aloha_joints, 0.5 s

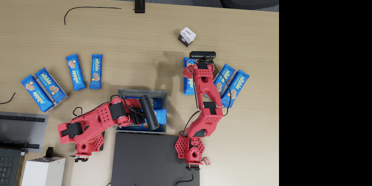R joints -3 22 -4 60 -89, 262 -189 43, 21 0 -98, -2 100 0, 36. L joints 67 -14 -9 93 -111, 74 2 164, 13 -30 -94, 99 1 14, 35. Camera 3 -3 700, 25 2 -97, 7 -100 0
[1.172, -0.246, -0.152, 1.629, -1.940, 0.30, -0.048, 0.383, -0.062, 1.040, -1.555, 0.31]

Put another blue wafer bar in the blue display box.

[1.197, -0.249, 0.332, 1.223, -1.913, 0.25, -0.054, 0.321, -0.285, 1.307, -1.550, 0.25]
